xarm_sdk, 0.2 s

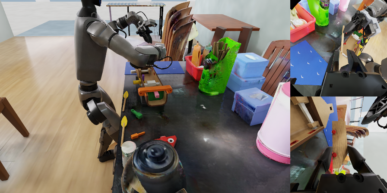R 321 -34 180, 37 80 -47, 29 38 88, 38. L 312 75 225, 11 -81 -58, -89 -34 30, 18. Camera -124 -886 519, 33 78 -54, 92 -39 0
right.set_servo_cartesian([321.3, -34.0, 180.1, 118.2, -5.3, 152.3])
right.set_gripper_position(392)
left.set_servo_cartesian([312.2, 75.0, 225.1, 152.8, -49.2, -48.1])
left.set_gripper_position(191)

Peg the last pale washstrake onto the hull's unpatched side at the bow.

right.set_servo_cartesian([319.5, -16.8, 189.7, 117.5, -1.8, 155.6])
right.set_gripper_position(0)
left.set_servo_cartesian([312.2, 75.0, 225.2, 152.9, -49.2, -48.2])
left.set_gripper_position(192)
